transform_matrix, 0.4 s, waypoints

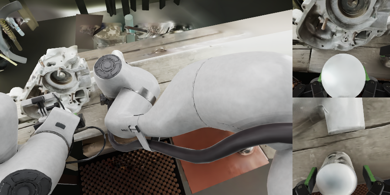R 602 1 41, 17 -5 -98, -23 -97 1, 91. L 545 198 173, 64 0 -77, 0 -100 0, 70. Camera 255 29 759, 42 -16 -89, -35 -94 0
right matrix: 0.958 -0.232 0.167 0.602 -0.227 -0.973 -0.046 0.001 0.173 0.006 -0.985 0.041; gripper: 0.091
left matrix: 0.766 0.005 0.643 0.545 0.005 -1.000 0.002 0.198 0.643 0.002 -0.766 0.173; gripper: 0.070

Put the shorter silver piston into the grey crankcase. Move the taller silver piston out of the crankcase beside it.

right matrix: 0.959 -0.207 0.195 0.585 -0.236 -0.961 0.145 -0.017 0.157 -0.185 -0.970 0.130
left gripper: 0.030
